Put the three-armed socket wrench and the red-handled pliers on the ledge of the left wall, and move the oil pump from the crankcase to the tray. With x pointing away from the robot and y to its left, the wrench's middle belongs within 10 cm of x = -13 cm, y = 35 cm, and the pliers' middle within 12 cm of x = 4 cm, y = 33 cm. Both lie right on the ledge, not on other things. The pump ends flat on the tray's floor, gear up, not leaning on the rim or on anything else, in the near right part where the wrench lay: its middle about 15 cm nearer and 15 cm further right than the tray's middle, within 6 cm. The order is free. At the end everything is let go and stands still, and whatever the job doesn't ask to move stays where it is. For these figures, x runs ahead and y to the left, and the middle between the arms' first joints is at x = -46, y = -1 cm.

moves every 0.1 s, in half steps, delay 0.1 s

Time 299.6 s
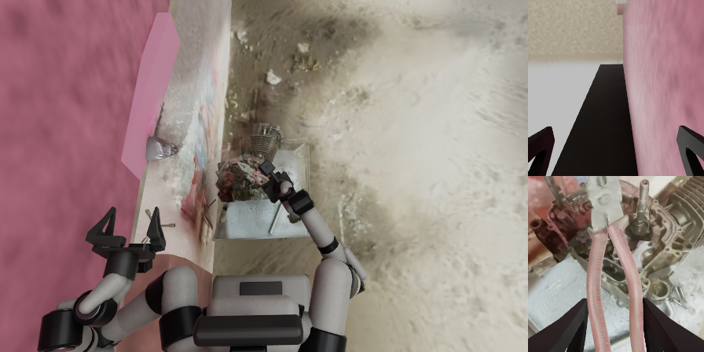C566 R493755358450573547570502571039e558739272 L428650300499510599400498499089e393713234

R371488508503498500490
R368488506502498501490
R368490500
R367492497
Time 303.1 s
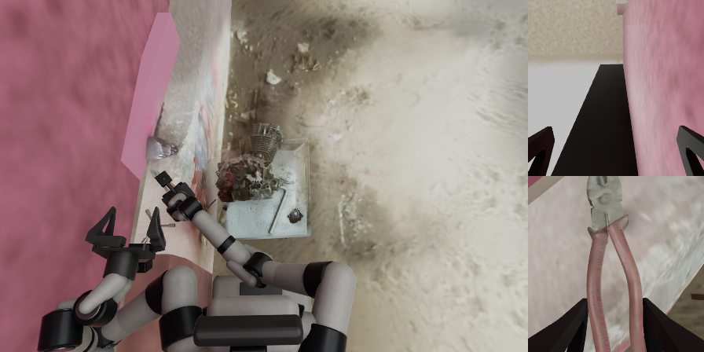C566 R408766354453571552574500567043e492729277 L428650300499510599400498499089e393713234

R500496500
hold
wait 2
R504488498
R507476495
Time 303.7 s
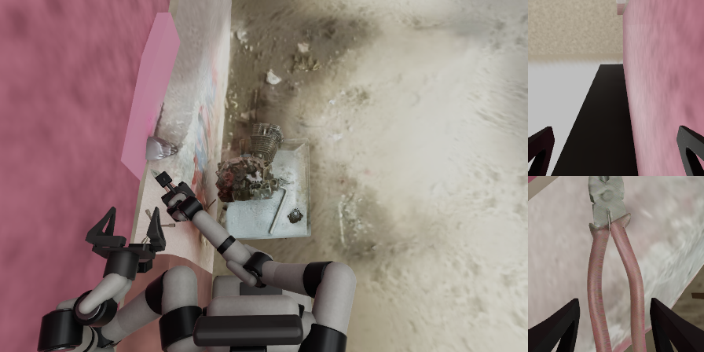C566 R409766354453572551574500567051e493729277 L428650300499510599400498499089e393713234

R516456487502498501500
R524446473502494501500
R533452468500492500500
R536462467498490499500
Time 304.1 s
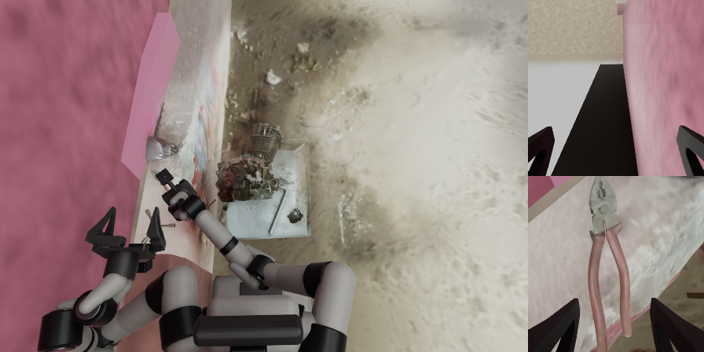C566 R413756351452571552573500568051e495731276 L428650300499510599400498499089e393713234

R531470474498490499500
R525472479500492500500e516514492
R515482484501494498500e509510492
R510488490
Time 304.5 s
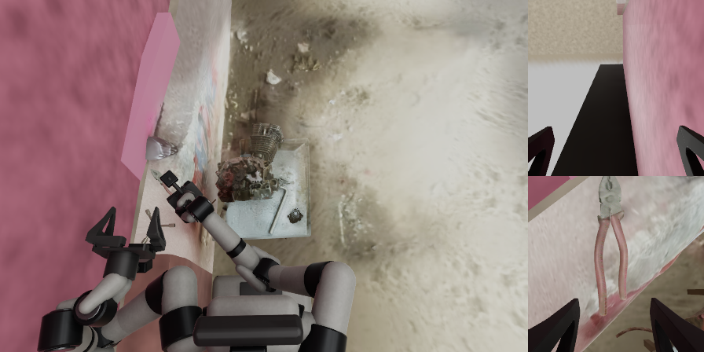C566 R418750347449572548569501572051e499734274 L428650300499510599400498499089e393713234

R507500495
R501502496
hold
hold
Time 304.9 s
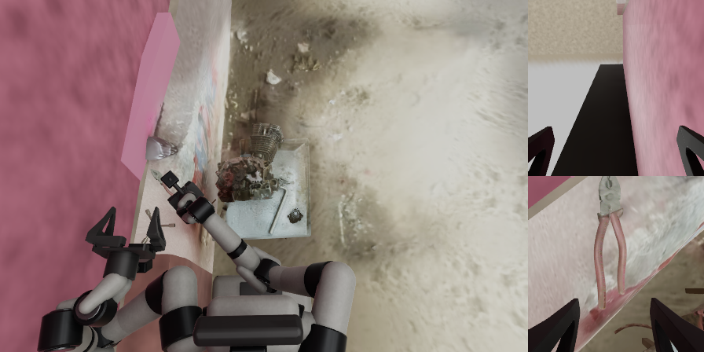C566 R420749346449572548569500573051e499735274 L428650300499510599400498499089e393713234

hold
hold
hold
hold
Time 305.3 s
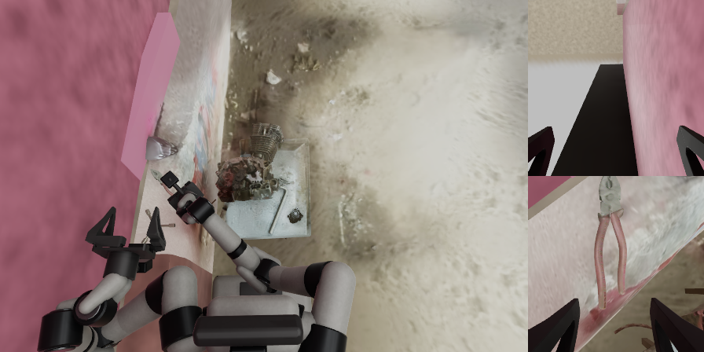C566 R419749346449572548569500573051e499735274 L428650300499510599400498499089e393713234

hold
hold
hold
hold
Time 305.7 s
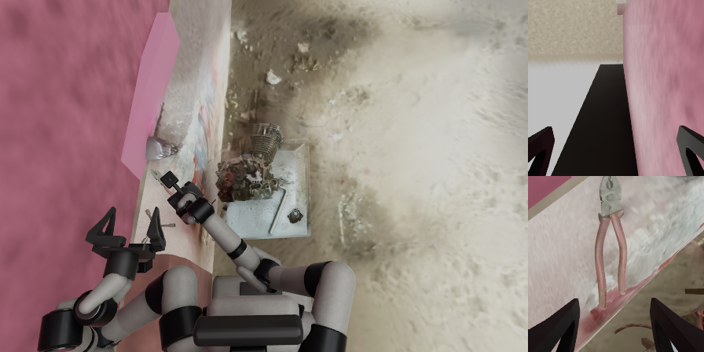C566 R419749346449572548569500573051e499735274 L428650300499510599400498499089e393713234

hold
hold
hold
hold
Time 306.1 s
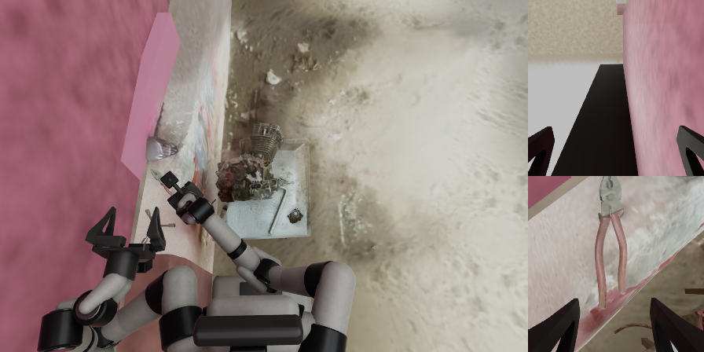C566 R419749346449572548569500573051e499735274 L428650300499510599400498499089e393713234

done
